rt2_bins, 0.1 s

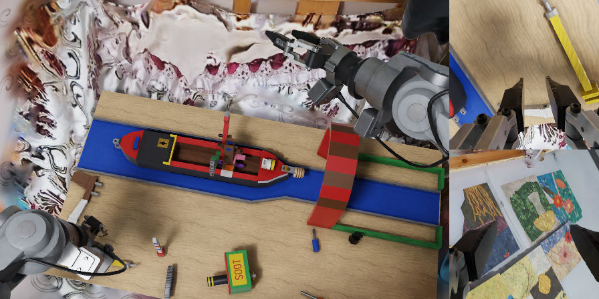R 671 -29 519, 68 66 -31, -44 71 55, 70. L 368 320 229, 29 -9 -95, -80 53 -29, 21. Camera 106 59 1290, 40 1 -92, 3 -100 0

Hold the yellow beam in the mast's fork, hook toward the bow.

0 129 121 131 134 133 120 53 124 130 126 122 135 133 200
